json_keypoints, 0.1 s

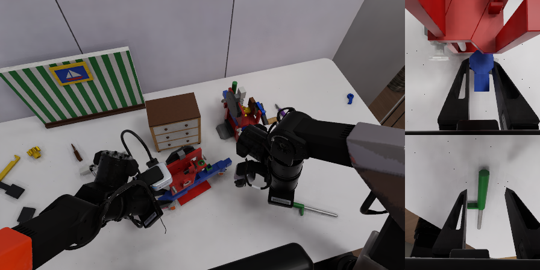R 213 -211 47, -9 -15 -98, 87 -50 0, 38. L 273 56 54, 18 -61 -77, -96 -29 1, 22. Camera 58 25 663, 51 -13 -85, -26 -97 0
{"right": {"points": [223.5, -192.0, 164.8, 187.8, -196.3, 46.7, 238.0, -225.0, 46.8]}, "left": {"points": [252.3, 129.9, 146.4, 253.5, 50.3, 54.2, 293.4, 62.4, 53.6]}}

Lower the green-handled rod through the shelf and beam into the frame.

{"right": {"points": [223.3, -192.2, 164.7, 187.4, -196.4, 46.6, 237.9, -225.3, 46.7]}, "left": {"points": [257.4, 133.0, 146.2, 270.2, 56.7, 53.9, 289.3, 62.6, 53.9]}}
